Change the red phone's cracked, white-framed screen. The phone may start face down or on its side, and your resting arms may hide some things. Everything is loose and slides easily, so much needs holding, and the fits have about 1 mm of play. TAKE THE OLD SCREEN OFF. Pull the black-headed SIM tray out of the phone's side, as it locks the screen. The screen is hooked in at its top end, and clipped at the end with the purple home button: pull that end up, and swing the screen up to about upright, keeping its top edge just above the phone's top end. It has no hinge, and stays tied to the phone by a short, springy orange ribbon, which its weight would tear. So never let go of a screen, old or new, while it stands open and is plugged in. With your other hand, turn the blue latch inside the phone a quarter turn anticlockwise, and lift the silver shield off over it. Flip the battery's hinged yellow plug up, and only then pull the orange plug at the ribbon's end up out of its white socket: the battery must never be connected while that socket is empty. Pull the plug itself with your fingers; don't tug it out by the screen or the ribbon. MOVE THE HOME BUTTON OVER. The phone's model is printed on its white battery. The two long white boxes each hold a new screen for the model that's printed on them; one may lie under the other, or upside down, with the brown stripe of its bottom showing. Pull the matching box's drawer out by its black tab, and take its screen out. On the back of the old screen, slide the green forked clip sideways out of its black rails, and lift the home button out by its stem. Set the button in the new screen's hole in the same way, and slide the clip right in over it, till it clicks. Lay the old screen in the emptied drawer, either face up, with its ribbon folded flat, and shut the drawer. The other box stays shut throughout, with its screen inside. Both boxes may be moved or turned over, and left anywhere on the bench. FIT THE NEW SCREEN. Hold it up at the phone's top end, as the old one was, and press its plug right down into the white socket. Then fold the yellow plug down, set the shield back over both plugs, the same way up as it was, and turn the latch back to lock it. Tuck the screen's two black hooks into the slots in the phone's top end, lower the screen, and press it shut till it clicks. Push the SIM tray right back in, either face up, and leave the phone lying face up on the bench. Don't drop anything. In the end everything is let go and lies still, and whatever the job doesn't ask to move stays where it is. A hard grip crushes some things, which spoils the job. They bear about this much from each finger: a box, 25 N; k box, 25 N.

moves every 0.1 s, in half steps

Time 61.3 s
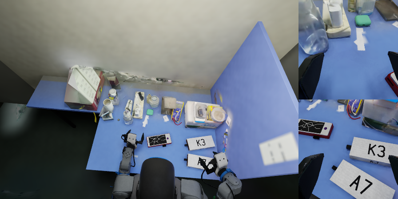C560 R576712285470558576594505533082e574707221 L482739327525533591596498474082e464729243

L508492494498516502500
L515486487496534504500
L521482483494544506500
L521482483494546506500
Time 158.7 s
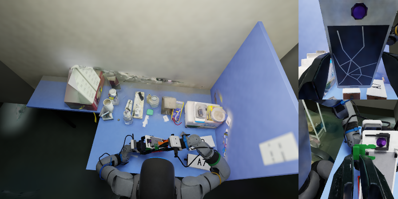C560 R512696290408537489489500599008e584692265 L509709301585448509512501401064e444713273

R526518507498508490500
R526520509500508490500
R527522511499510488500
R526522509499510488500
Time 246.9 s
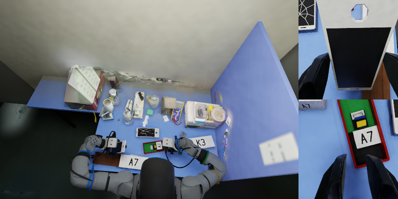C560 R527742300448585506515502599024e581695269 L459729299567574496492502400064e430673261

R536500536504504492500 L516486507503498486490
R536500536504504490500 L518486507503498484490
R534500536504504490500 L518488507503498484490
R534498534504504492500 L516488507503496486490
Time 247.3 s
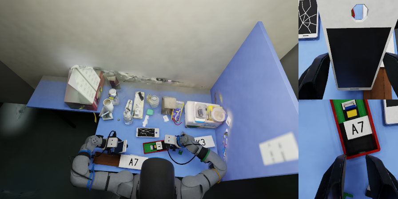C560 R531743304452587506515502599024e581693270 L461728299572569496493502400064e430674262

R534500534504504492500 L514488507503496488490
R534502534504504492500 L516486507503498486490
R534502536504506492500 L518486507503498486490
R534504536502504492500 L518486507503498484490
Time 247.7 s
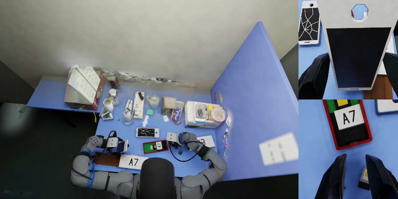C560 R536744308455589506516502599024e581692271 L464727299577564497494502400064e430674262

R534502536504504492500 L518486507503498486490
R534502536504504492500 L518486507503498484490
R534502534504504492500 L518486507503496486490
R532500535504504492500 L516488507503496486490
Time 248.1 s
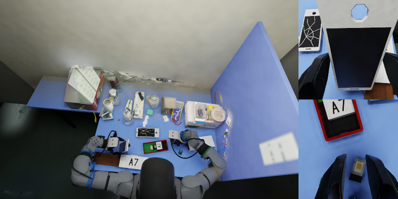C560 R540746312458591506517502599024e580692272 L466726299581559498495503400064e430675262

R532502535504504492500 L516488507503498486490
R532504535504504492500 L518486507503498486490
R532504537504504492500 L518486507505498486490
R534504536504504492500 L518486507503496486490
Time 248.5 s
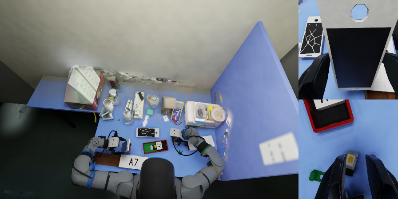C560 R544748315461592506517501598024e579692274 L469725299585553498496503400064e430676263

R534504536504504492500 L518486507503498484490
R534504534504504492500 L518486507503498484490
R534502534504504492500 L516486507503498484490
R534500532504504492500 L514486505503496486490
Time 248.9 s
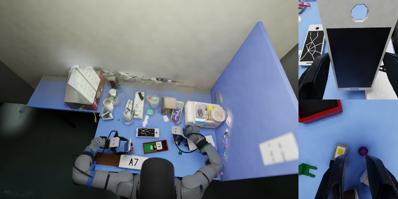C560 R548750319465593505518501598024e577693276 L472724299589546499497503400064e429677264

R525496527504504494500 L522484507505496482490
R517494519504504496500 L528480507505496478490
R511490516 L534478508505496472490
R509490514 L530480509503496474490
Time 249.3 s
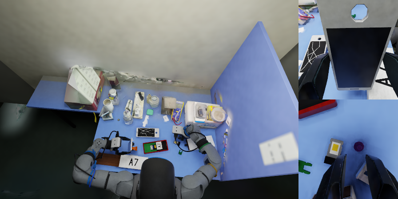C560 R550751320466594505518501598024e577693276 L476722299593536500499504400064e429679265

R509490514 L530480509503496474490
R509488514 L530478509503496474490
R507490512 L534478506505496472490
R504492508 L530478507505496474490
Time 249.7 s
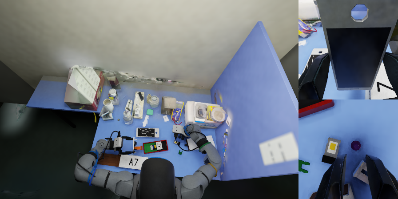C560 R550750322467594507519500598024e576693277 L482720300598522501501504400064e430682267

R504496506 L528478507505496476490
R502498502 L530478509503494474490
L532478506503496472490
L528480507503496474490
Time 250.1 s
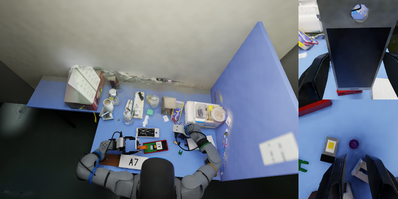C560 R551750322467594507520499598024e577693277 L487718300600508503503503400064e430686268

L528478507505496476490
L528478507505496474490
L532478504503496472490
L528480507503496474490
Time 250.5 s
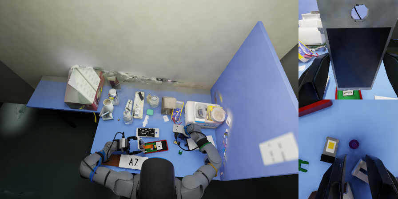C560 R551750322467594507519499598024e577693277 L493716300600493504505503400064e432691270

L526478509503494476490
L528478507505494474490
L528478507505496474490
L526478505505498476490
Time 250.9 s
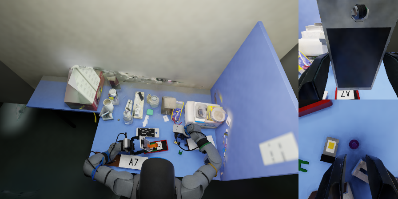C560 R551750322467594507519499598024e577693277 L498714301598479507507501400064e433697272

L522478505505496478490
L520480505505496480490e512532499
L520480505505496480490
L518482505507498484490
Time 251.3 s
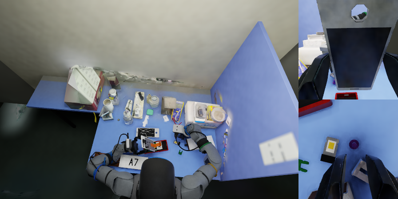C560 R551750322467594507519499598024e577693277 L501712301594468509510500400064e436702272

L518482505505498486490
L514484503505498486490
L510484502505498488490
L510486502505498488490
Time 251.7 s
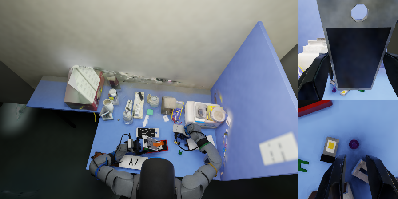C560 R551750322467594507519499598024e577693277 L504711301592462510511500401064e438705273

L510486502506498490490
L510486502503500488490
L508486502504500490490
L508486502504498490490
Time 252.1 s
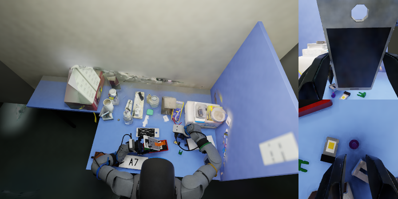C560 R551750322467594507519499598024e577693277 L506711301590458510511500401064e439707273

L506486502504498490490
L506486502504498490490
L506486502506500490490
L506486502506498490490
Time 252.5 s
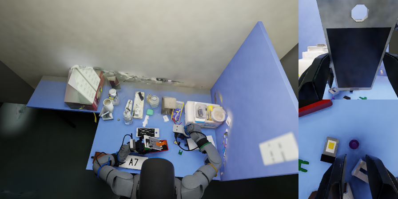C560 R551750322467594507519499598024e577693277 L507710301589455510511499401064e441709273

L506486502504498490490
L506484502504498490490
L508486502504500492490
L508486502504500492490
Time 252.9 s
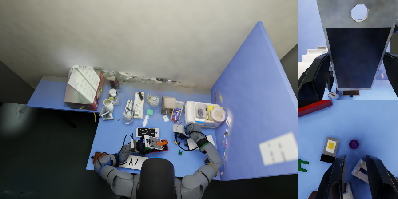C560 R551750322467594507519499598024e577693277 L508709302587451511512499401064e442711274

L506486502506500492490
L504486502506498492490
L502486502506498494490
L500488500504500496490
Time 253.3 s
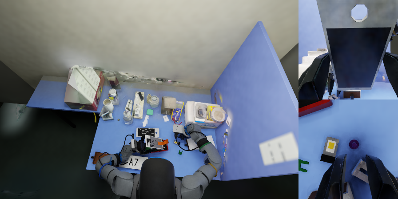C560 R551750322467594507519499598024e577693277 L509709302586450511513499401064e443712274

L500490498
L500488500
L500490500
L500492500
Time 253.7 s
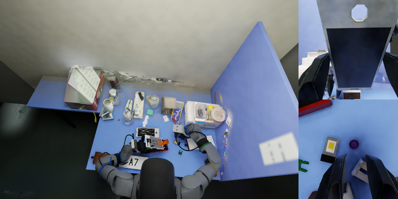C560 R551750322467594507519499598024e577693277 L509708302585449511512499401064e443712274

L500494500
hold
hold
hold
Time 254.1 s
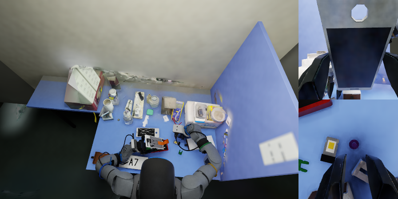C560 R551750322467594507519499598024e577693277 L509708302585448510512500401064e443712274

hold
R498504500
R496510500
R494512500
R494514500
R494514500
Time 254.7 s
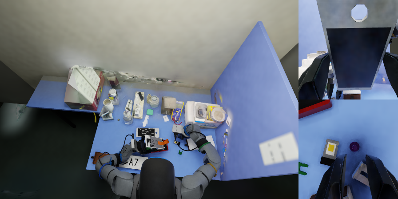C560 R550751322466594507520500598024e576693277 L509708302585448510512500401064e443712274

R496514500
R496512498
R498512498
R498512498
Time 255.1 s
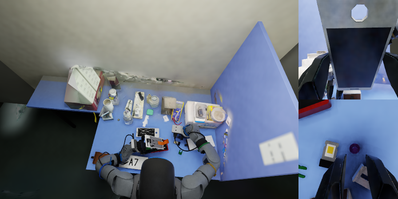C560 R549752322466594507520499598024e575694277 L509708302585448510512500401064e443712274

R496512500
R496512500
R496512498
R498512498
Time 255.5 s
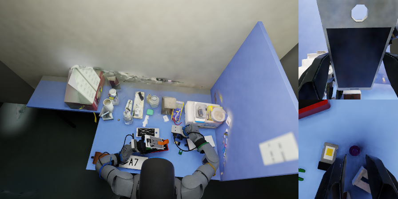C560 R549754322466594507520499598024e575695277 L509708302585448510512500401064e443712274

R496512498
R496514498
R496512498
R498510498
